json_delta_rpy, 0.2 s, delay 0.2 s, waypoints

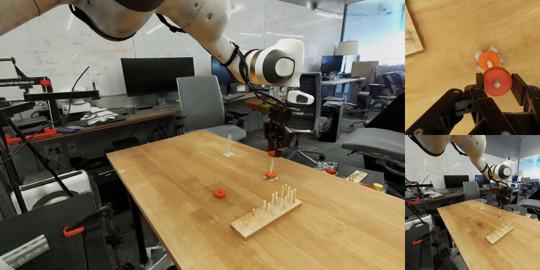R 744 54 98, -9 4 -99, 31 95 0, 36. Camera 212 -358 371, 49 82 -30, 84 -53 -6

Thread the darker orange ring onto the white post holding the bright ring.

{"arm": {"position": {"x": 0.0, "y": 0.0, "z": 2.0}, "rotation": {"roll": 0.1, "pitch": -0.2, "yaw": 0.0}, "grip": 0.57}}
